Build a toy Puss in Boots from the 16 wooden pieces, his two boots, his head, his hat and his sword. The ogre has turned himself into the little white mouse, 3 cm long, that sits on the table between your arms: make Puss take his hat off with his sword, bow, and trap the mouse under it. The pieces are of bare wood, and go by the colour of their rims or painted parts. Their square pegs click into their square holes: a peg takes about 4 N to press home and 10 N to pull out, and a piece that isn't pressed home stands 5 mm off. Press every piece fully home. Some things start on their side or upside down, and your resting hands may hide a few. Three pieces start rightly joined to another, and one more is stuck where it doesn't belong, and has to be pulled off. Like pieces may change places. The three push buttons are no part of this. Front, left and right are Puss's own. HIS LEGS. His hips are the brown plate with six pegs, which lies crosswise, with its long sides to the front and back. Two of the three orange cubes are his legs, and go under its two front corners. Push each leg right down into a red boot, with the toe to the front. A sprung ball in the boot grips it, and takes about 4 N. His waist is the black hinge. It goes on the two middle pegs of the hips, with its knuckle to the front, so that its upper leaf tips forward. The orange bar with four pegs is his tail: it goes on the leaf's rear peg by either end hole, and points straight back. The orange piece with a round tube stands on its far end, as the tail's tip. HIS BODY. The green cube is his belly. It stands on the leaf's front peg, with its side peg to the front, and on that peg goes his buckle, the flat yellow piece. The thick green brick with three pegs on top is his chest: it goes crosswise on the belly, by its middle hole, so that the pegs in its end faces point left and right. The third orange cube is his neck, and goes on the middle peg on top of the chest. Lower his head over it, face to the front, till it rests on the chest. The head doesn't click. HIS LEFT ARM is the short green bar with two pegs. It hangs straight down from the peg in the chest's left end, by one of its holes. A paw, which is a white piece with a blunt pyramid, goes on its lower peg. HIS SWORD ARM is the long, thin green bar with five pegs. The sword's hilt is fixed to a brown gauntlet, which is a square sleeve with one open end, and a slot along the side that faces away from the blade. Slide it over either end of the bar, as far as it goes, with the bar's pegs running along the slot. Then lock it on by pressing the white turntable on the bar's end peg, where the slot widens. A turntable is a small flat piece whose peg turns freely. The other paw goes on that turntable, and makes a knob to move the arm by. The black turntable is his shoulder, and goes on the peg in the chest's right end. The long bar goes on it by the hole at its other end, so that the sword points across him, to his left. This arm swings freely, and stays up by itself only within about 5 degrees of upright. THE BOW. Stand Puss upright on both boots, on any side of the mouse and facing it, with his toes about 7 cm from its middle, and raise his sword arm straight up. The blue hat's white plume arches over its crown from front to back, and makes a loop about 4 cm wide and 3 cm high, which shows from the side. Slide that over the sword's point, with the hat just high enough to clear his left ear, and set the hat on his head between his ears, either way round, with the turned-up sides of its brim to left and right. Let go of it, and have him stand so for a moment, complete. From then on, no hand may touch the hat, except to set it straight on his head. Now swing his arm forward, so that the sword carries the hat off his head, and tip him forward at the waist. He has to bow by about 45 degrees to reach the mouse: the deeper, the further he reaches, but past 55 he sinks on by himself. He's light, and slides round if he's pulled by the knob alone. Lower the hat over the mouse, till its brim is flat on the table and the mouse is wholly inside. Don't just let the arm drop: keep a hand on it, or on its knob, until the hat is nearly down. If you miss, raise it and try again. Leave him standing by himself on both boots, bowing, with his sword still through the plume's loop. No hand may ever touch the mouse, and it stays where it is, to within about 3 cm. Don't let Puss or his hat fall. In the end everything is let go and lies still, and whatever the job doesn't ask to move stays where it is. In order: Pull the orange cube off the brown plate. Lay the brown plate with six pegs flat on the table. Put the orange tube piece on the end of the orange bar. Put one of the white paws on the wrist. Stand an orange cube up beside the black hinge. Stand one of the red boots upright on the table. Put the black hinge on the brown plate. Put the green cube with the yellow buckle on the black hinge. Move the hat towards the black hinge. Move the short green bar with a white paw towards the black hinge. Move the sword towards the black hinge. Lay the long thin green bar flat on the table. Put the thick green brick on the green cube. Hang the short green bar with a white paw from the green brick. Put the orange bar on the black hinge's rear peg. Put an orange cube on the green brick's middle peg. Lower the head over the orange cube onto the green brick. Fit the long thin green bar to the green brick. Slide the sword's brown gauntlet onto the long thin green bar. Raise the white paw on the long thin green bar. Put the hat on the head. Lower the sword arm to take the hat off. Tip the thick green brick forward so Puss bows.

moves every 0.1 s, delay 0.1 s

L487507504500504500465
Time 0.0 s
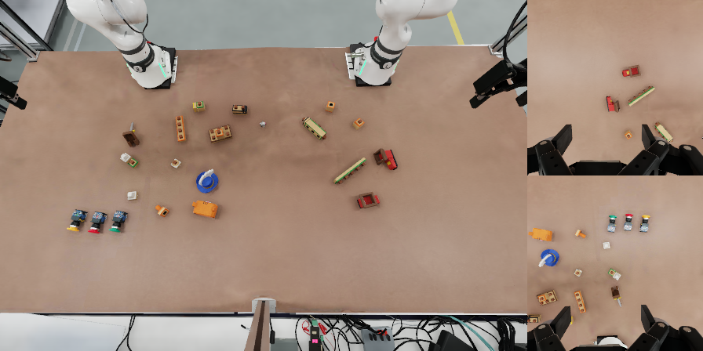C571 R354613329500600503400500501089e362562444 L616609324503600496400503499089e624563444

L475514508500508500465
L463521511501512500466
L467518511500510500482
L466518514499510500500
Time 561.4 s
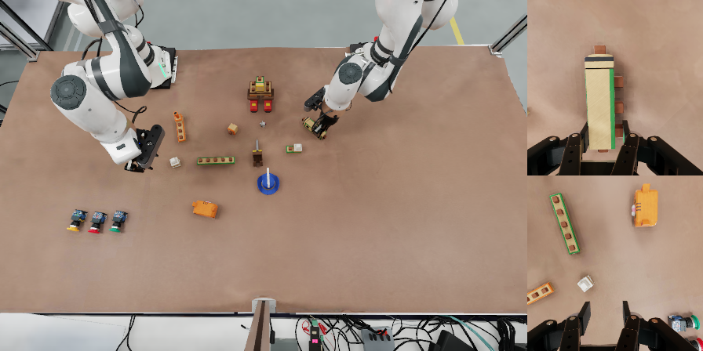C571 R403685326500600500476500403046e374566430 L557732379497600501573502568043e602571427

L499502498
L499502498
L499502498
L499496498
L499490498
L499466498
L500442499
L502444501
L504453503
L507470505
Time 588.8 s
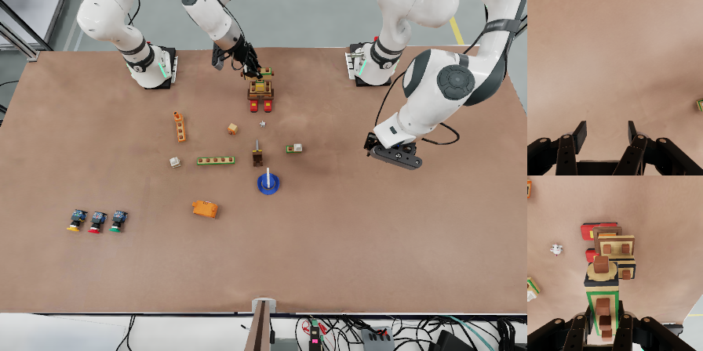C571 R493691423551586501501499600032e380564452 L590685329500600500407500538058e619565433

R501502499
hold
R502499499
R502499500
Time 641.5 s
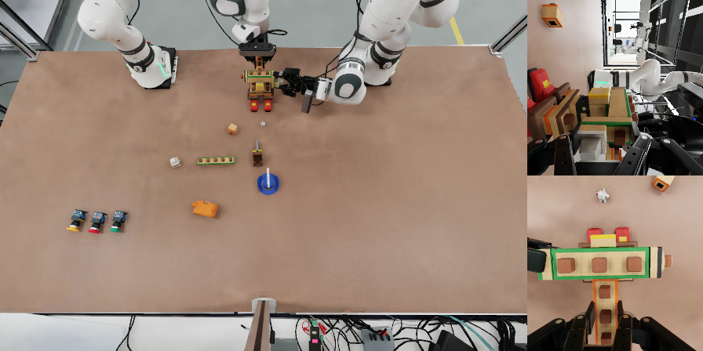C571 R492699439502600501400502502031e391567450 L504698423403501525499400499064e595579415

hold
hold
R500498501
R500498501
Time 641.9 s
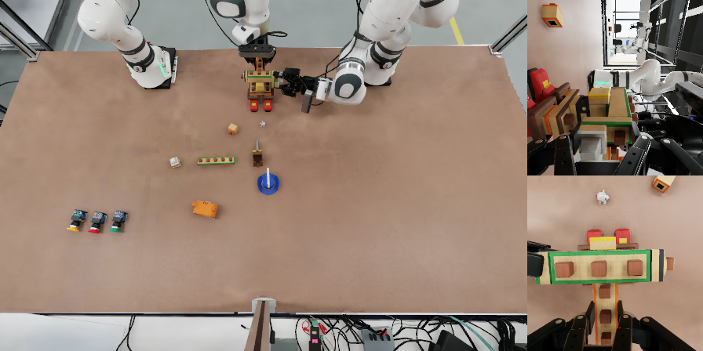C571 R492699438502600500400502503031e392567450 L504698423403501525499400499064e595579415

R500498501
R500498501
R500498501
R500498500
R500498500
R500498500
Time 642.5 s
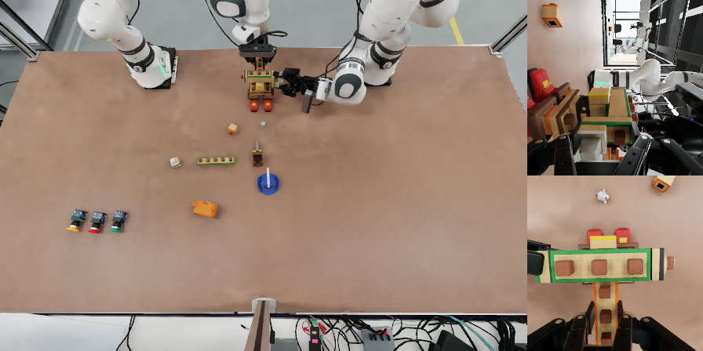C571 R492699438502600500400502503031e392567450 L504698423403501525499400499064e595579415

R500498500
R500500499
R501503498501500500490
R501503498
R501504499
R501504500
R501504500
R501504500
R501504500
R501504500
R501504500
R501504500
R501503500
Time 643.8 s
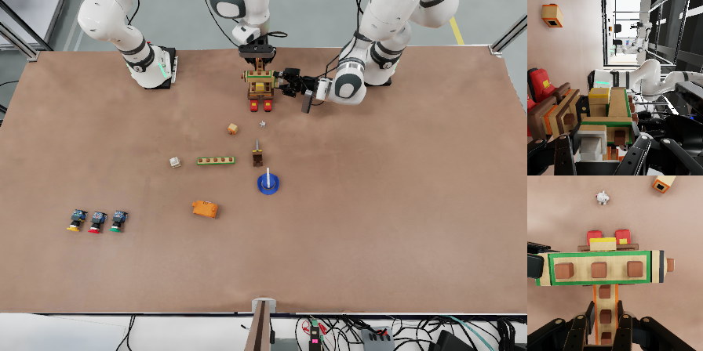C571 R492700438502600500400502503031e392567450 L504698423403501525499400499064e595579415

R501502500
hold
hold
hold
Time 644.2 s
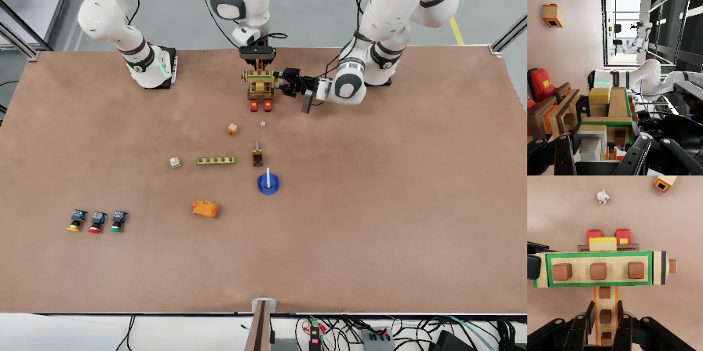C571 R492701438502600501400502502031e393568449 L504698423403501525499400499064e595579415

hold
hold
hold
hold
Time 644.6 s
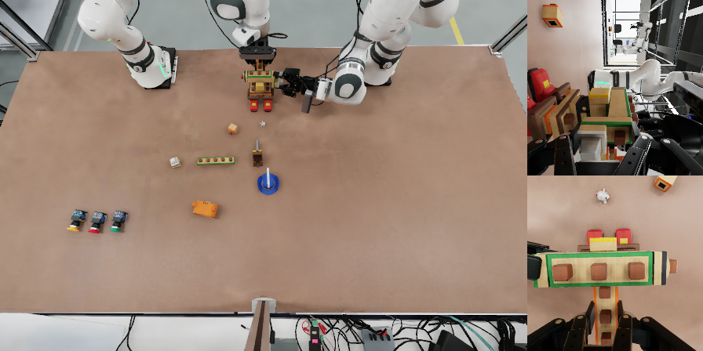C571 R493700438502600501400502502031e393568449 L504698423403501525499400499064e595580415

hold
hold
hold
hold
R500500501
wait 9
R499501500
R499502500
R499503500
R499503500
R500503500
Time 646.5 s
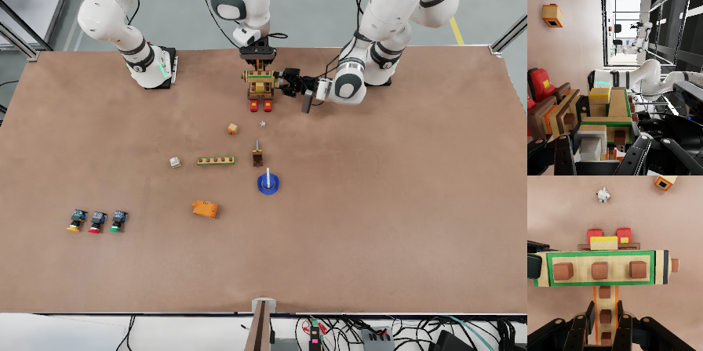C571 R492701438502600501400502502031e393568449 L504698423403501525499400499064e595580415

R500503499
R500503499
R501504500
R501504500
R500504500
R500504500
R500503500
R500503500
R501502500
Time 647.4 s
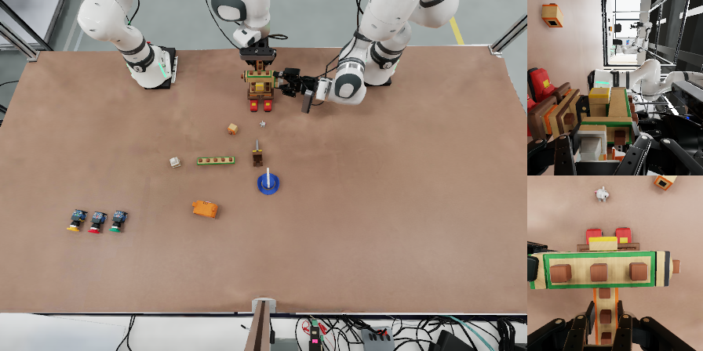C571 R492702438501600501400501502031e394568449 L504698423403501525499400499064e595580415

R501502500
hold
hold
hold
hold
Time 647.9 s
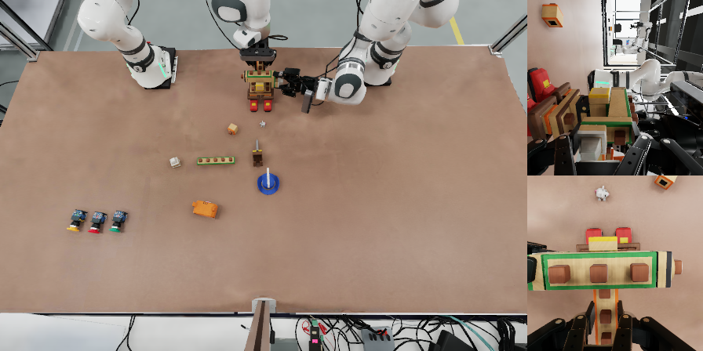C571 R492703438501600502400501502031e394568449 L504698423403501525499400499064e595580415

R500501500
R500503500
R499505500
R498507500
R497509500
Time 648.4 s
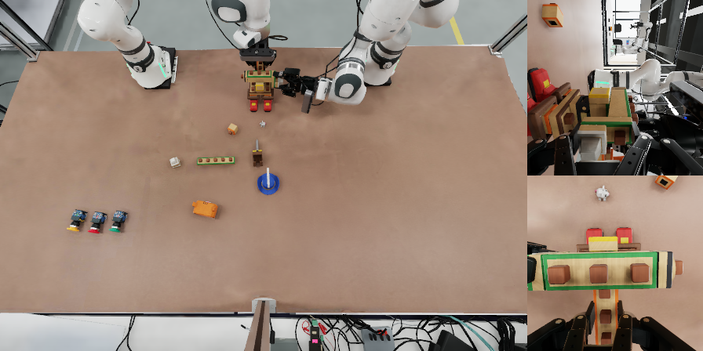C571 R492703438502600501400502502031e394568449 L504698423403501525499400499064e595580415

R496512501
R496511500
R496510500
R496508500
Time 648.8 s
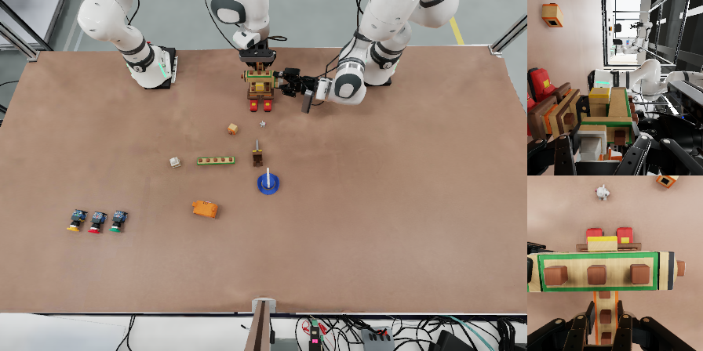C571 R492704438503600501400503502031e395568449 L504698423403501525499400499064e595580415

R496507500
R496507500
R496507500
R498503500
R500499499
R500497499
R500496499
R500496499
R500496499
R500498499
R499501499
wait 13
R499500500
R499499500
hold
hold
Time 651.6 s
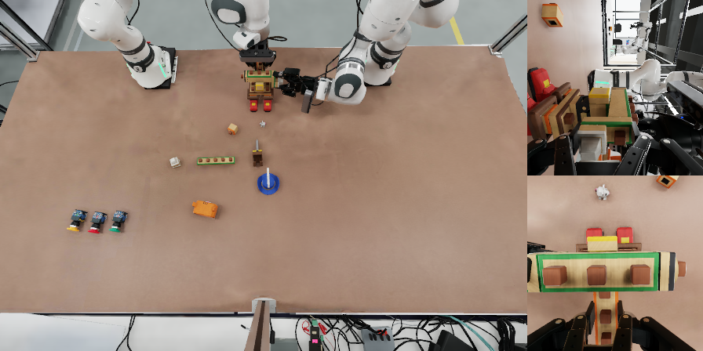C571 R492704438502600501400502502031e395568449 L504698423403501525499400499064e595580415

R500499500500500500515
R500500500500500500515
R500499500500500500515
R501499501500500499508
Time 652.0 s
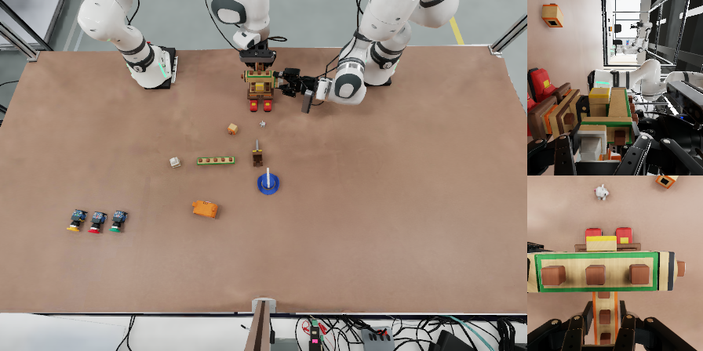C571 R491705438501600501400501502046e395569449 L504698423403501525499400499064e595580415

R502497501
R503495502
R503495501
R503495501
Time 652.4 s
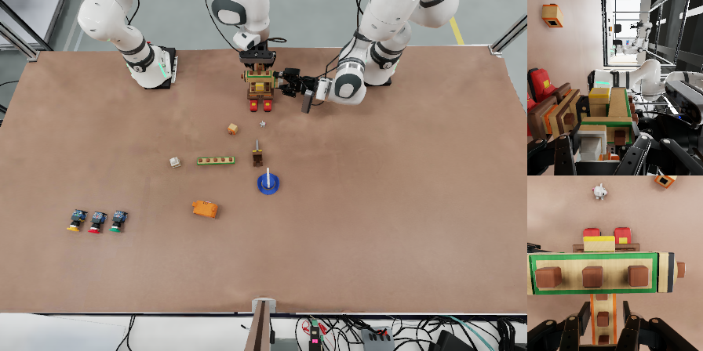C571 R492705438501600501400501502046e395569449 L504698423403501525499400499064e595580415

R502496501
R500497501
R499498501
R498492501
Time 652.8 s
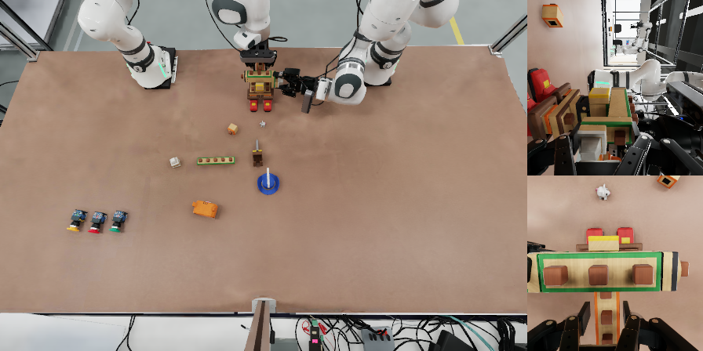C571 R493704438502600501400502502046e395569449 L504698423403501525499400499064e595580415

R497486500
R496468500
R494452500
R487438491505504499508
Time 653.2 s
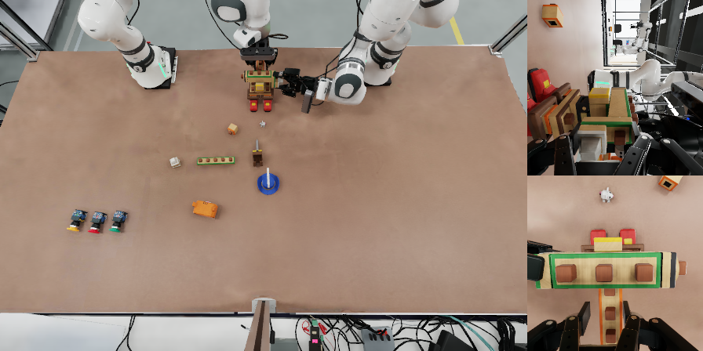C571 R493699438504600500400504502046e391567450 L504698423403501525499400499064e595580415

R482429482510507497508
R476442472514508496507
R472457464514507496500
R470473462514506496500
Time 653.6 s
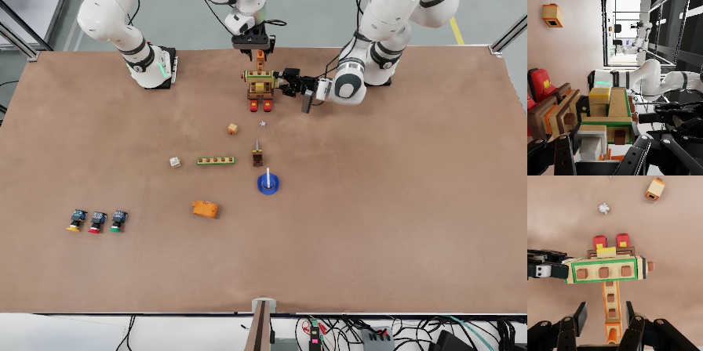C571 R490679430508599509401507511054e380564451 L504698423403501525499400499064e595580415

R475488473511504497500
R475495475511504497500
R475498475512504497500
R473497471514505497500
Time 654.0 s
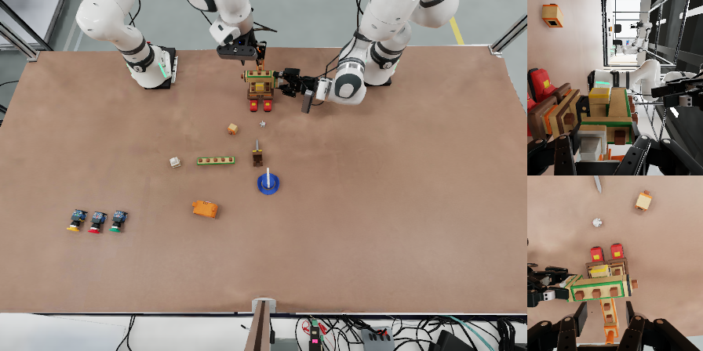C571 R483676420513598518402510518054e374562450 L504698423403501525499400499064e595580415

R476496475512504497500
R476497473512504497500
R477499473512504496500
R476501470513505496500
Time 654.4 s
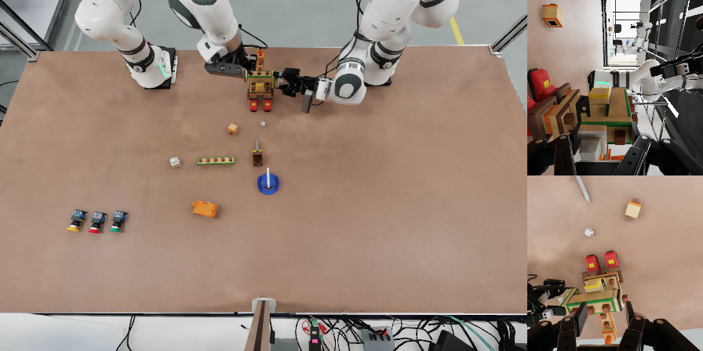C571 R477676409516595527404509525054e372562448 L504698423403501525499400499064e595580415

R480502475511504496500
R481507473511504497500
R483511472512504497500
R482516468514504497500
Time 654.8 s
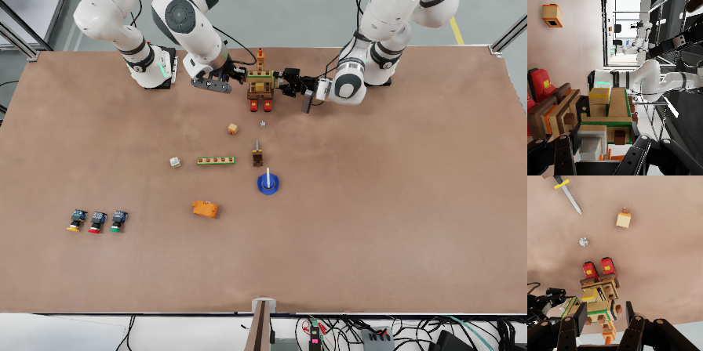C571 R469676400521592534405510531054e372563445 L504698423403501525499400499064e595580415

R487516471512503497500
R489520468512503497500
R492523468512503497500
R491527466513504497500
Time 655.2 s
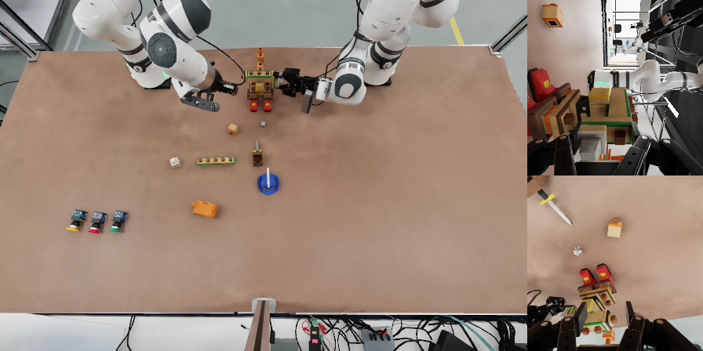C571 R463681392525587542407508537054e375564441 L504698423403501525499400499064e595580415

R494524470511503498500
R494529471511503498500
R495532472511503498500
R495537472512503497500
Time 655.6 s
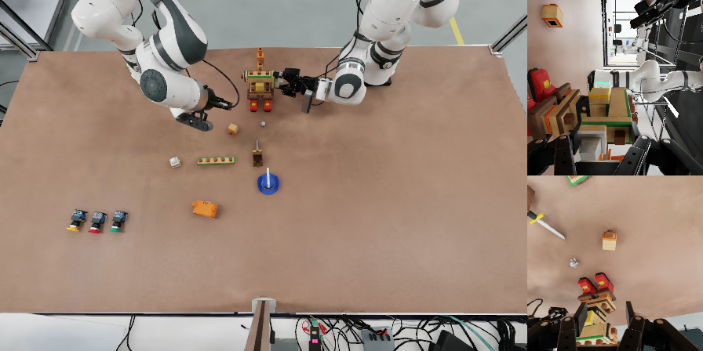C571 R458688384527583549409505542054e383567434 L504698423403501525499400499064e595580415

R496532475510502497500
R497537478509502497500
R499540481509502497500
R500543483509502497500
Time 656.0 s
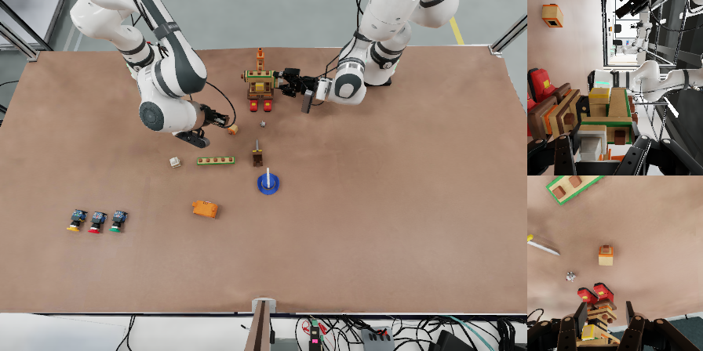C571 R455698378529579554411502545054e390572426 L504698423403501525499400499064e595580415

R501538485508502497500
R503536488507501497500
R505532492506501496500
R507527495506501496500
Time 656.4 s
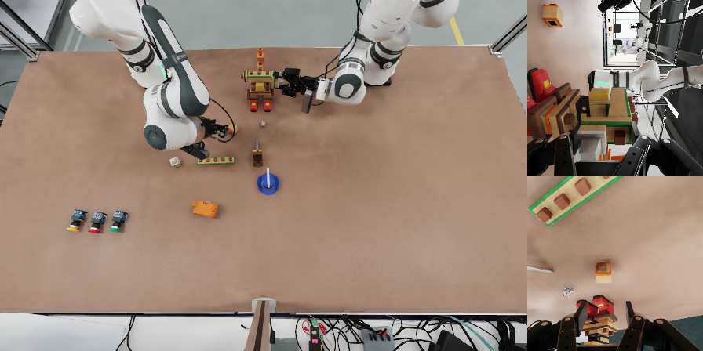C571 R453709375530576558412500547054e396578420 L504698423403501525499400499064e595580415

R507523496505501496500
R507520497505501496500
R507517497504501496500
R507515497504500496500
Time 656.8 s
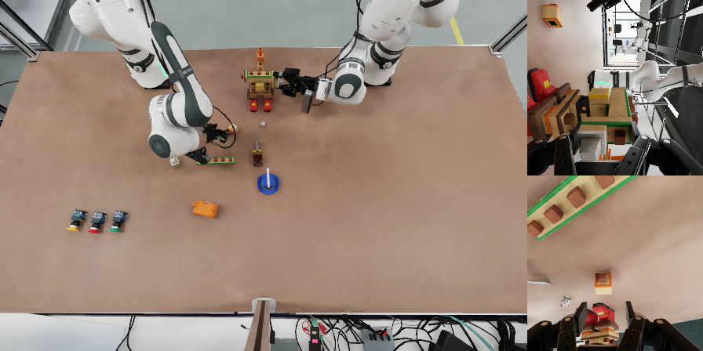C571 R454715375531575559412498548054e399582416 L504698423403501525499400499064e595580415

R507514497504500496500
R507513497504501496500
R506514497504501495500
R506512498504501495500
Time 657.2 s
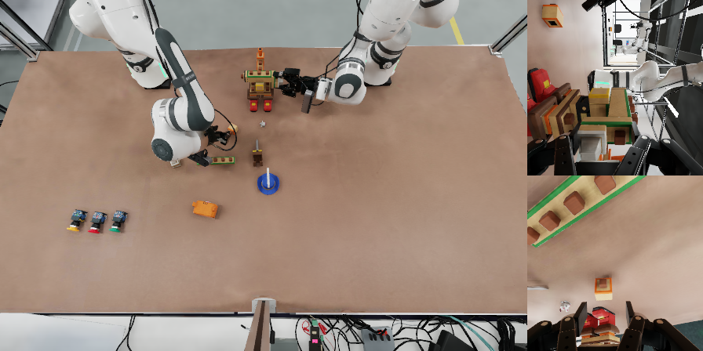C571 R454717375531574560412498548054e401584415 L504698423403501525499400499064e595580415

R506509498503501496500
R506507498503500496500
R507504498503500496500
R506504498503500496500
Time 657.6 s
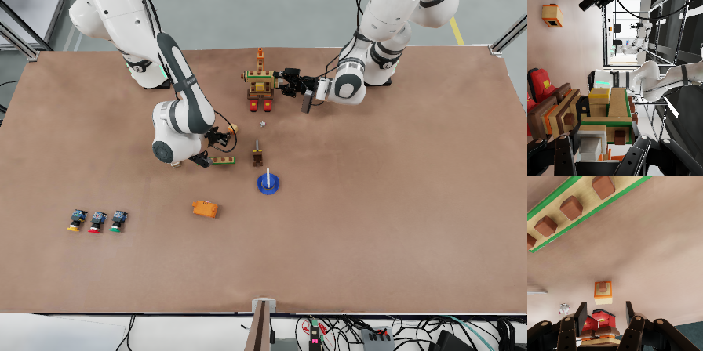C571 R454719375531574560412498548054e401585413 L504698423403501525499400499064e595580415

R506504498503500496500
R504505498502501496500
R502505498
R501503499
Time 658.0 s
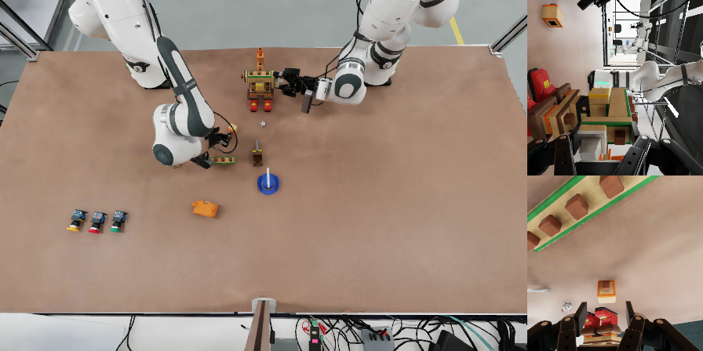C571 R455720374534571561413500548054e402586412 L504698423403501525499400499064e595580415

hold
R502498501
R501497501
R500497501
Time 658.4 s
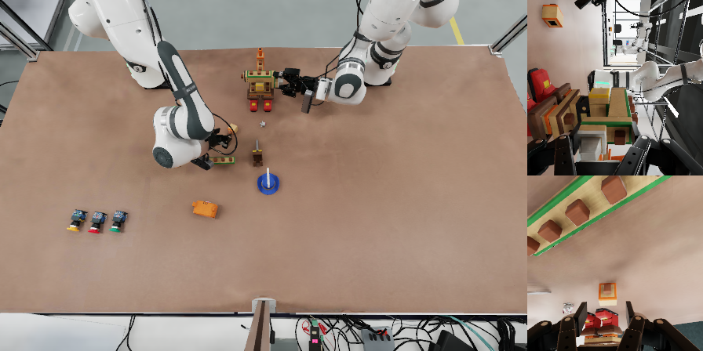C571 R455720374534571562412500548054e402587411 L504698423403501525499400499064e595580415

R499498501
R499498501
R499498501
R499498501
R499498502
R505508511500501499500
R511517521500501497500
R513522525500501497500
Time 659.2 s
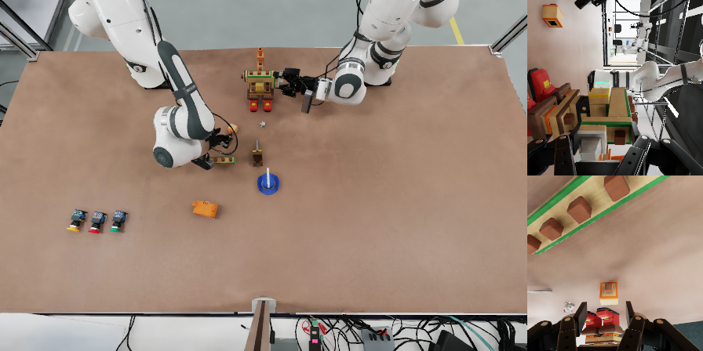C571 R457720375536569562413501549054e402587411 L504698423403501525499400499064e595580415

R511527525
R509529521
R506526515
R504523510
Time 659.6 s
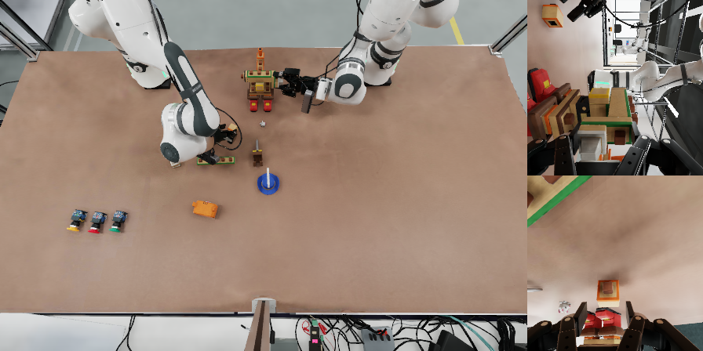C571 R461725383538568563413502550054e404588412 L504698423403501525499400499064e595580415

R502519506
R501516504
R500514502
R500513502
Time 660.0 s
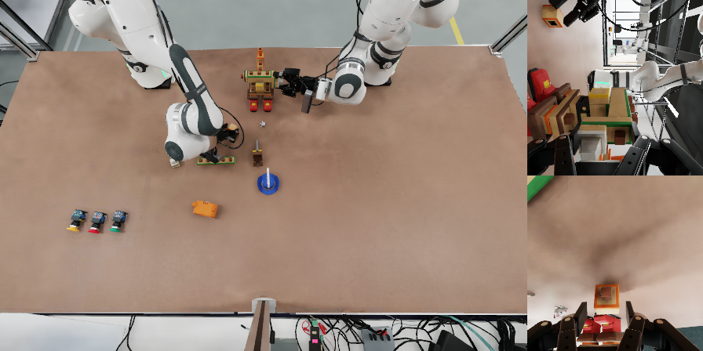C571 R462728384538568563413502550054e405589412 L504698423403501525499400499064e595580415

R500512501
R499512501
R499512501498500501460
R499512501498500501460
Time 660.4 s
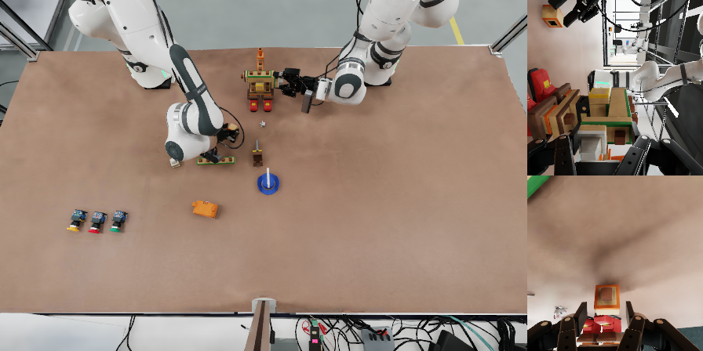C571 R462728384538568562413502550052e405589412 L504698423403501525499400499064e595580415

R499510501499499501460
R499507501499499500465
R500506501499499500469
R500506501499500501469
